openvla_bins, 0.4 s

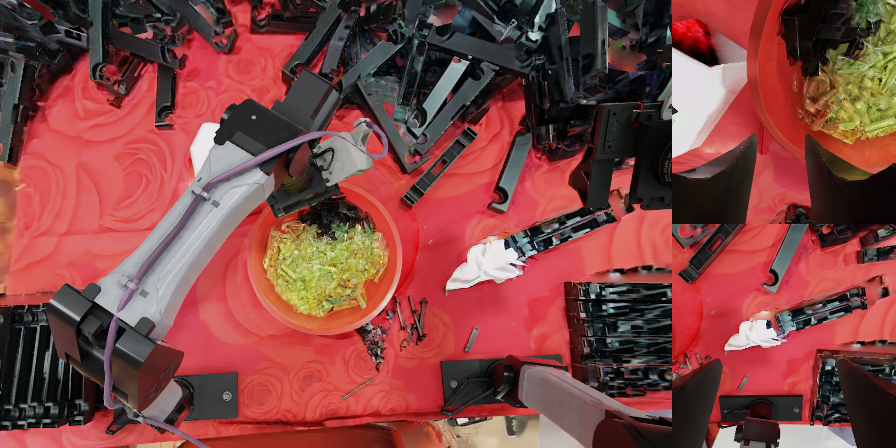R 316 -57 486, -1 -35 94, 100 -6 -1, 87. L -80 -42 685, 12 14 98, 39 91 -18, 35. Camera 784, 0 -18 -98

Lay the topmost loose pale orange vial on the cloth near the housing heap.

128 128 128 128 128 128 255 157 163 122 129 138 163 83
